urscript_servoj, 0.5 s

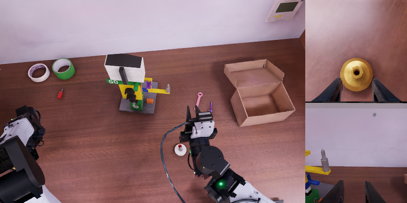R joints 40 51 21 32 40 -1, 297 -136 274, 100 1 2, 1 -100 0, 24. L joints 24 113 69 -47 -46 -94, 257 498 58, -30 64 -71, 89 45 2, 32. Camera -1 1 919, 47 -3 -88, -9 -100 -2
servoj([0.6942, 0.8867, 0.3622, 0.5540, 0.6931, -0.0189]) # right
rq_move(191) # right
servoj([0.4114, 1.9703, 1.2027, -0.8245, -0.7946, -1.6354]) # left
rq_move(169) # left

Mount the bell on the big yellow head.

servoj([0.6942, 0.8883, 0.3622, 0.5540, 0.6931, -0.0189]) # right
servoj([0.4090, 1.9763, 1.1922, -0.8111, -0.7960, -1.6028]) # left
rq_move(166) # left
